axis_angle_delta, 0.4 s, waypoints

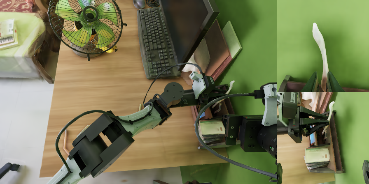R 189 -338 298, 62 -15 -77, -8 -99 13, 98. L 308 -375 173, -1 -99 17, -98 4 20, 13. Camera 95 -61 675, 43 -6 -90, -7 -100 3

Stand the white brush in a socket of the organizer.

right position: 0.1 0.0 0.0; rotation: -0.18 -0.11 0.98 0.9; gripper: 9.8
left position: 0.1 -0.2 -0.9; rotation: 0.06 0.69 0.72 0.7; gripper: 0.0
